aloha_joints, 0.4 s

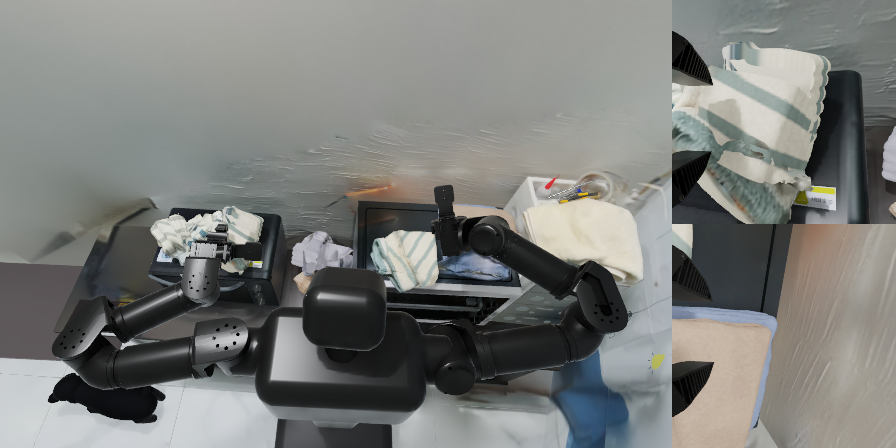R joints 34 -104 -47 -133 -141 39 -73, 441 -322 472, 64 -26 -72, 0 -94 34, 50. L joints -88 102 -95 -159 -25 61 -63, 373 378 412, 59 19 -78, -80 6 -59, 55. Camera -170 19 1421, 52 1 -85, 4 -100 2
[-1.540, 1.779, -1.654, -2.776, -0.434, 1.066, -1.103, 0.59, 0.597, -1.812, -0.827, -2.318, -2.458, 0.678, -1.273, 0.53]

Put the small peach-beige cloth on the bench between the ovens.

[-1.608, 1.852, -1.556, -2.831, -0.390, 1.030, -1.261, 0.58, 0.663, -1.832, -0.791, -2.268, -2.342, 0.645, -1.196, 0.53]
